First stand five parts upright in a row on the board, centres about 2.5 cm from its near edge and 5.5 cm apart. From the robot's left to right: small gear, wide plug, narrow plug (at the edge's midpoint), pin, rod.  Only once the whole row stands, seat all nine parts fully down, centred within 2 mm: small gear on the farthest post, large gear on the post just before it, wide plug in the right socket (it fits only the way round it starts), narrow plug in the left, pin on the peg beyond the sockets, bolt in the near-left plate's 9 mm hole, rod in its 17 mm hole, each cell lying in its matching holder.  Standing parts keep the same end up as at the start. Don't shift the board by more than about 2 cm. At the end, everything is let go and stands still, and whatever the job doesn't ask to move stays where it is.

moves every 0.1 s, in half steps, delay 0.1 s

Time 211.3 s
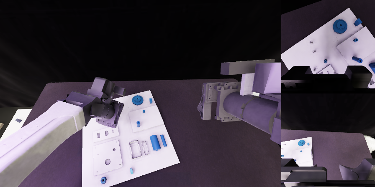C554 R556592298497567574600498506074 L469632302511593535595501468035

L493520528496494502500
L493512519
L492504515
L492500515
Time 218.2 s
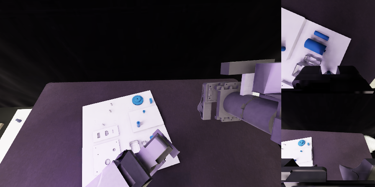C554 R556592298497567574600498506074 L504643260526594523563501423009

hold
hold
L500500500500500500523
L502500499500500500523
L502500499500500500521
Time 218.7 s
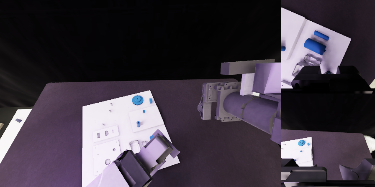C554 R556592298497567574600498506074 L504643260526594523564501423021

hold
hold
hold
hold
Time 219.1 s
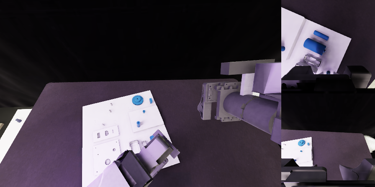C554 R556592298497567574600498506074 L504643260526594523564501423032

hold
L501490502
L501482502501500497500
L501474502502500495500
L501466502504500494500
R485500511 L501448502506500493500
R473502522497498499500 L504430503506500493500
R444504546493498499500 L501400511506494490500
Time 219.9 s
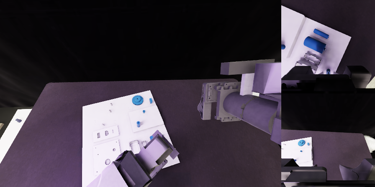C554 R556592298497567574600497506074 L503642258524595521564501423032

R424502569491496500500 L501380521510490489500
R412506580488496499500 L485372534515482484500
R410510580486498498500 L469378541517476485500
R408520581484498499500 L436392552516468488500
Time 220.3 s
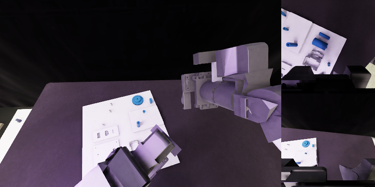C554 R543594308494572569599497512074 L501628259524594523567501426032

R406526582484496499500 L419402558515464490500
R409538579484496499500 L406414562517458490500
R410546576484494499500 L402422564519458489500
R419560567484494499500 L399434561518456491500
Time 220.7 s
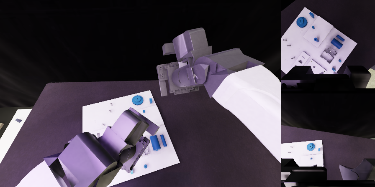C554 R528599321492579561598497517074 L488617268521592533581503441032

R425572562484494499500 L394442557516456492500
R437586550484494499500 L396450556516458492500
R442594541484492499500 L395452554518458491500
R455598526485492501500 L393458555519458493500
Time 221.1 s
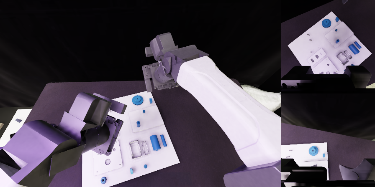C554 R518611331491584554598497521074 L470612278514589543593503463032

R465598519487492500500 L392462558519458493500
R472580511492494502500 L387468560517460494500
R479570503492494502500 L384470559517462494500
R483556492491494500500 L388472562515466495500
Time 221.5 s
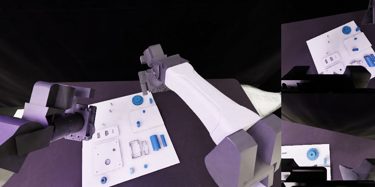C554 R514623336491586551597497522074 L451609287504586551599503487032

R486548489488494499500 L392476562514472496500
R488544488490496498500 L417480553509484496500
R488540488490496498500 L437480541507492497500
R488536488490496498500 L471478527508500498500
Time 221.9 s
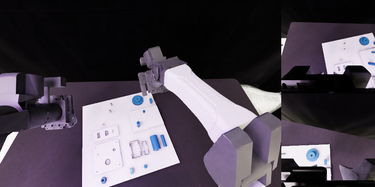C554 R514625336490586550597498523074 L434609295495584554600502507032

R488536488491496500500 L489478519508504498500
R490532489493496499500 L497478512508506498500
R494520492 L497478512508504498500
R497508499 L496478511506504499500
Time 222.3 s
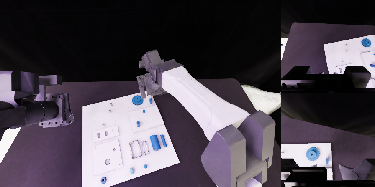C554 R513629334490588547597498524074 L432608297495584555600502507032

L496480511506502499500
L495482509506502499500
L497492504
L498494501
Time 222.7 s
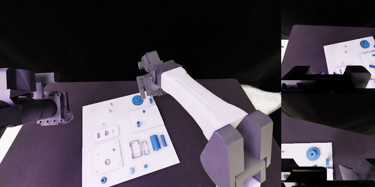C554 R512629334490588547597498525074 L431607298496582557600501506032

L501494502
L501494502
L500496500
hold
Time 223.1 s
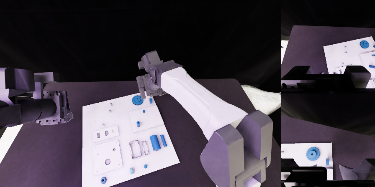C554 R512629334490588547597498525074 L431606298496582557600501506032

hold
R501510502500502500460
R500518504500502500460
R502528504499502498475
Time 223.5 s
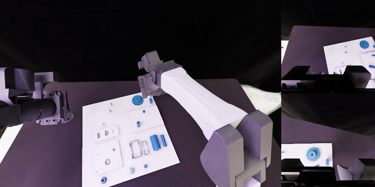C554 R512630335490587547597498525049 L431606298496582557600501506032

R501536502
R501540502497504499510
R501540502
R502536499
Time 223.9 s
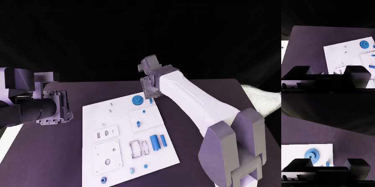C554 R512635336489587547597498525034 L431606298496582557600501506032

R503532496
R503520496
R503510496
hold
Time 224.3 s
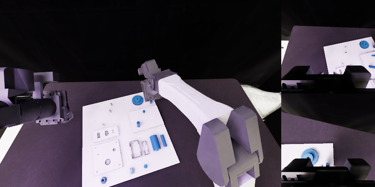C554 R512639336490588547597498525034 L431606298496582557600501506032

hold
hold
hold
R500500500500502500476
R500500500500500500475
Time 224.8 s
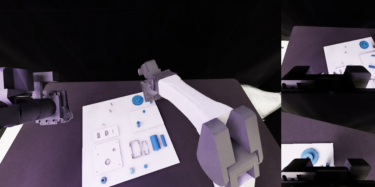C554 R512640335490588547597498525028 L431606298496582558600501506032

R498498501500500500478
R500500500500500500491
R500498500500500500491
R500498500500500500491
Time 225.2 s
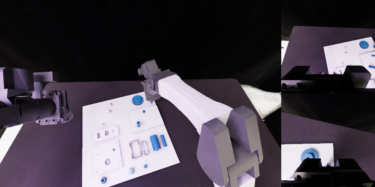C554 R512640336490588547597498525009 L431606298496582558600501506032

hold
R499480503504500503491
R498462505508500503491
R497444504506500504491
R499426503506500504491
R490400489509500505491
R477374484514500507491
R461366454517498508491
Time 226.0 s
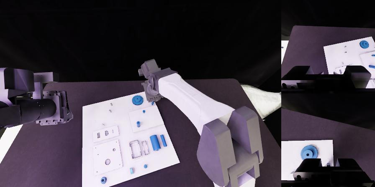C554 R513638332492591541597498525009 L431606298496582557600501506032

R445360435521498508491
R443380408519500507491
R449412392512502506491
R455446386506506504491
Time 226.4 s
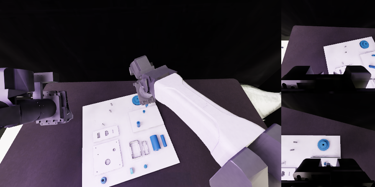C554 R503624319488588545596499528009 L431606298496582557600501506032

R458460387505506502491
R458462387508508503491
R458460387509508505491
R457460390510508506491
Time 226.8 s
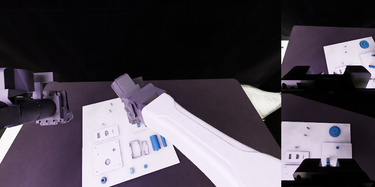C554 R494623298489590543595497530009 L431606298496582557600501506032

R458462392510508506491
R458472392507508506491
R459480391507510506491
R459492395508510507491
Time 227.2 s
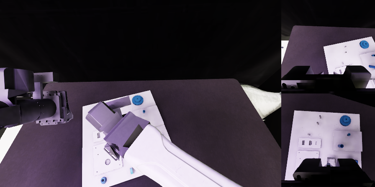C554 R485623278489589543595497531009 L431606298496582557600501506032

R460502397508510507491
R465512412506512508491
R468522427507512510491
R476528454507512510491
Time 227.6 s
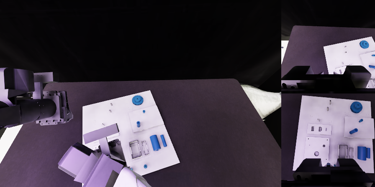C554 R478628260489590543595496532009 L431606298496582557600501506032

R485536469506510508491
R492538488505508506491
R498540496505506502491
R503534501
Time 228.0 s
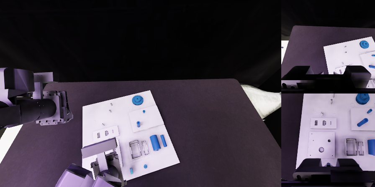C554 R474635254487588545596500529009 L431606298496582557600501506032

R504526503
R504512503
R502502504
R500498504
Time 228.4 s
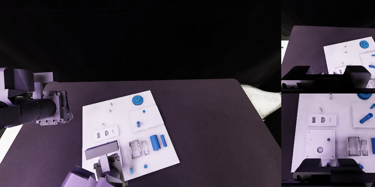C554 R475640253488588545596499528009 L431606298496582557600501506032

R500498504
R500498504
hold
hold
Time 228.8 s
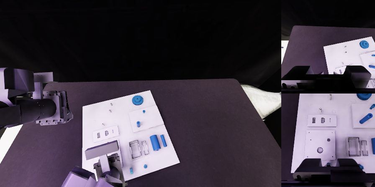C554 R475640254488588546596499527009 L431606298496582557600501506032

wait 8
R499500503
R501500502500500500523
R500500500500500500523
R500500500500500500520
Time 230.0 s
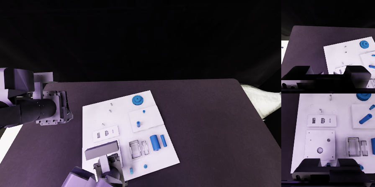C554 R475640254488588547596498527022 L431606298496582557600501506032

R494496501
R494496501
R494494501
R494496501
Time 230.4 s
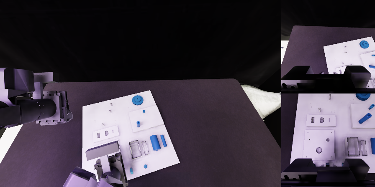C554 R476640254489588547596498527031 L431606298496582557600501506032

R494496501
R494488501
R494478501500500504500
R496472500501500506500
R494462501502500508500
R492442502502500510500
R490424502502500510500
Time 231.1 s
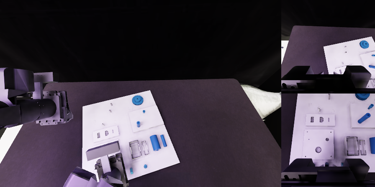C554 R477640253490588547596497527031 L431606298496582557600501506032

R492410526501496511508
R500404547501492511508
R520420579496482506500
R540438603494474501500
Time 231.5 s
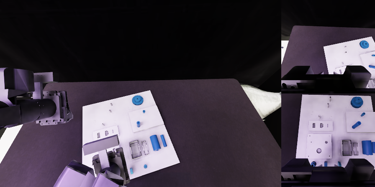C554 R477630257488588546596498527040 L431606298496582557600501506032

R549458614489464496500
R551470613488454494500
R547482613488450494500
R548498610487446491500
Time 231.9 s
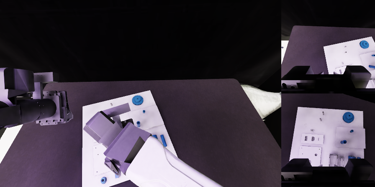C554 R486623278485589542593499535038 L431606298496582557600501506032

R544514598484450490500
R539518592488454493500
R523522567492464497500
R511528546493470499500
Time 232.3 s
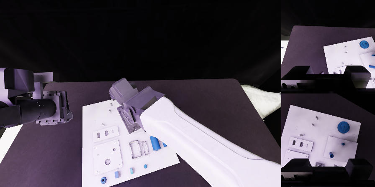C554 R495624295484593534586497551038 L431606298496582557600501506032

R501520521496478500500
R494512510496484502500
R493502508499490503500
R493500508499494503500
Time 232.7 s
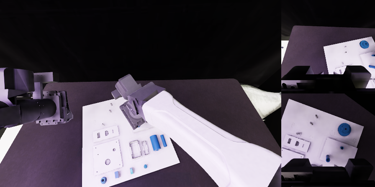C554 R497627298482594530581497558038 L431606298496582557600501506032

R494502510
R494500510
R496502506
R500502504
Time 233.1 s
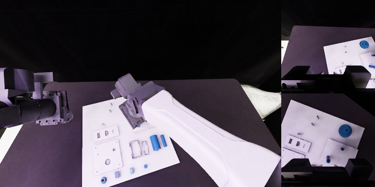C554 R496627299481594530580498559038 L431606298496582557600501506032

hold
hold
hold
hold
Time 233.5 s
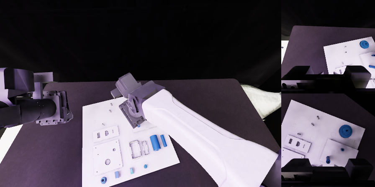C554 R496627299480594529580498560038 L431606298496582557600501506032

hold
R497506504
R495512509
R494522512
R493528512
R497540508
R499550503
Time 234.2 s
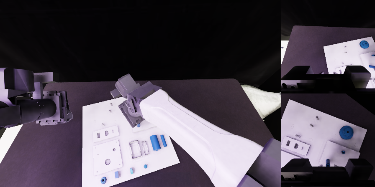C554 R494631302480593530580498560038 L431606298496582557600501506032

R506552493
R515556480490500494500
R515546480490500494500
R514532482491500495500
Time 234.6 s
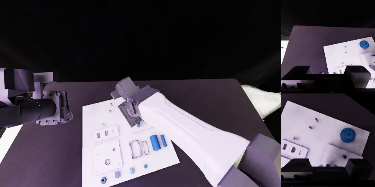C554 R493635303479593531580498560038 L431606298496582557600501506032

R513524485494500496500
R513522485494500496500
R512522483494500496500
R510522484494500496500
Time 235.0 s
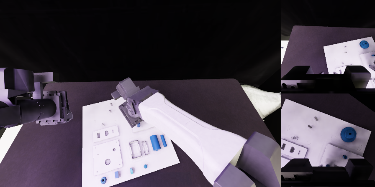C554 R493636303479593530580499560038 L431606298496582557600501506032

R509516487
R506508493
R503504496
hold
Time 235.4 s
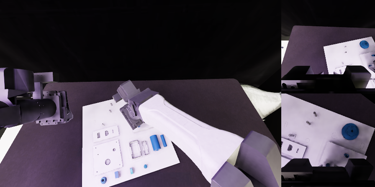C554 R495638302480594528580499560038 L431606298496582557600501506032

hold
hold
R500500500500500500475
R500500500500500500475
R500500500500500500481
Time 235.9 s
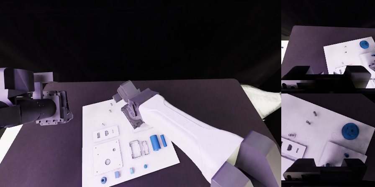C554 R495638301480594528580499560020 L431606298496582557600501506032

R501500502500500500493
R504500503501502497494
R503500501501502497494
hold
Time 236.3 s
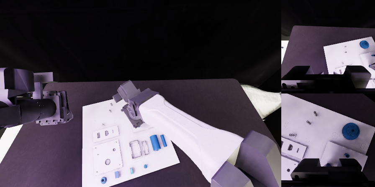C554 R494638301479594528580500560013 L431606298496582557600501506032

R499490503503500501490
R497480504505500502490
R498470505506500504490
R496460506510500506490
